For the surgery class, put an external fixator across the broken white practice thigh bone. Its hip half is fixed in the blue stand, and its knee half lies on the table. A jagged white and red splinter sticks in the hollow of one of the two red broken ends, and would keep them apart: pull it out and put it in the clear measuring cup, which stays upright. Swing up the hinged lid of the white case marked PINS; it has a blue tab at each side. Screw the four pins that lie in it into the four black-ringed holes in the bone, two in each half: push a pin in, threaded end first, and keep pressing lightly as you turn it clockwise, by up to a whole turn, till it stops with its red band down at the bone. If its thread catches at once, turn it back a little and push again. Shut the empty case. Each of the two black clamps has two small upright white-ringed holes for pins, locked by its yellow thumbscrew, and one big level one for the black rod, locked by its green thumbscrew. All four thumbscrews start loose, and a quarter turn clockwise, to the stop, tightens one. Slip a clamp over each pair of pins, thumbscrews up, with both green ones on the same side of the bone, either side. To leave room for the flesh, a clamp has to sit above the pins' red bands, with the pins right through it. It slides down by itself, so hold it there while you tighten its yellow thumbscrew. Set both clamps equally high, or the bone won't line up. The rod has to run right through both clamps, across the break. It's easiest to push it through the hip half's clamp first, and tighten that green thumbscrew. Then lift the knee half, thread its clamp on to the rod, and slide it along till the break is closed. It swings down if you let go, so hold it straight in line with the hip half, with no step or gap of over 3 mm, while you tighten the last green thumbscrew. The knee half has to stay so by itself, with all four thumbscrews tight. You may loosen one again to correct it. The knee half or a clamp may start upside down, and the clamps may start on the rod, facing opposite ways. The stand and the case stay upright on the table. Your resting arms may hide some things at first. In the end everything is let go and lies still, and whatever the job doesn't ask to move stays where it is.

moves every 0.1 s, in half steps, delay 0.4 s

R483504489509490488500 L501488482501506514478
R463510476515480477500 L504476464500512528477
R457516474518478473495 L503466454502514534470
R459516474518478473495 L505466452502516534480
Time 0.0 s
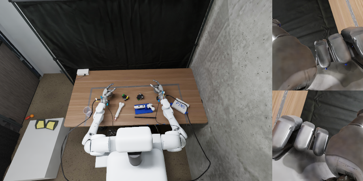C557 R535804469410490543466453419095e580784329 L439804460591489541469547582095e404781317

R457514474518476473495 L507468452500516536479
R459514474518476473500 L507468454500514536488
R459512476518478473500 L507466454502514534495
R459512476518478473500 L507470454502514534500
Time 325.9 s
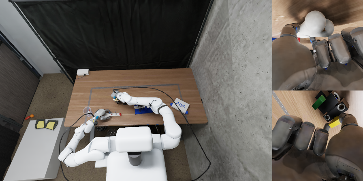C557 R439835438515599507547500411028e537744374 L426842398551585512493491599025e380761286

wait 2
R500474498
R500450498
R496436494502492502490
R495438488504484502490
R498454472502474502490
R496464462502466502490
R498472458502462500490
R500474456504462500490
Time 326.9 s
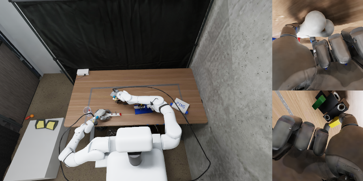C557 R439826434515599508553499415028e542740377 L426842398551585512493491599025e380761286

R500474456504462502490
R501476454502462502490
R500476456502462500490
R498476458502462500490
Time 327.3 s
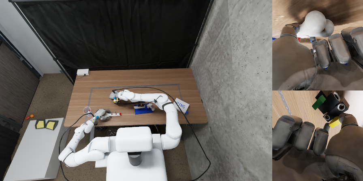C557 R439822426512599512571500430028e548736379 L426842398551585512493491599025e380761286

R498474458504462502490
R500476462504464502490
R502476460502464500490
R500476460502462500490
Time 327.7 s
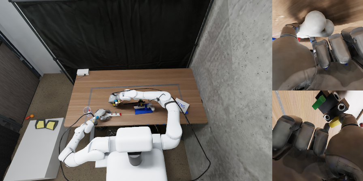C557 R439819415507599514588500452028e551731380 L426842398551585512493491599025e380761286

R496476464504466502490
R498480470502472502490
R499484476502478500490
R499488490502488500490
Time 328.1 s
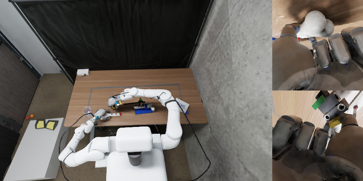C557 R439815405502599517597501477028e551727381 L426842398551585512493491599025e380761286

R497488490502488500490
R497490486502488500490
R495490486500488502490e492500500
R495490482500488502490
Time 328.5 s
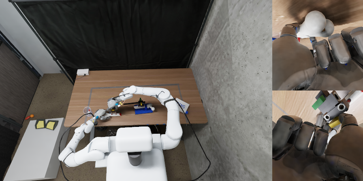C557 R439813400499598518600502492028e548724381 L426842398551585512493491599025e380761286

R493490478500488502490
R493490474498486502490
R493490474498488502490
R494492492
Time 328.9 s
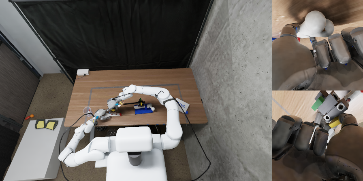C557 R439812399498598519600502499028e547723381 L427842398551585512493491599025e380761286

R498494504
R498494504
R498494502
R498494502
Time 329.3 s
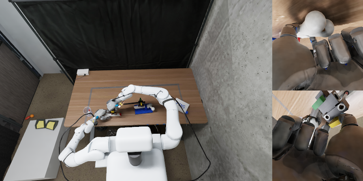C557 R439811395496598518600503506028e546723381 L426842398551585512493491599025e380761286

R498494502
R498496502
R498496502
R498496502
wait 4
R502500502498500500490
R502500504496500500490
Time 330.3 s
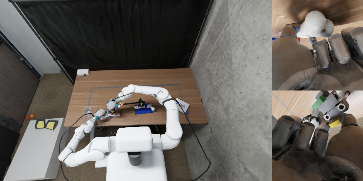C557 R438811395496598518600503506028e546723381 L426842398551585512493491599025e380761286

R500500506494502500490
R500502504494502502490
R500504502
R502506500
R502508498
R500510498
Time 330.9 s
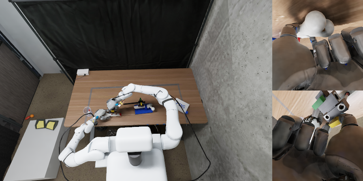C557 R439810396496599515600503506028e545723381 L426842398551585512493491599025e380761286

R500512498
R500514498
R500516498
R502518498
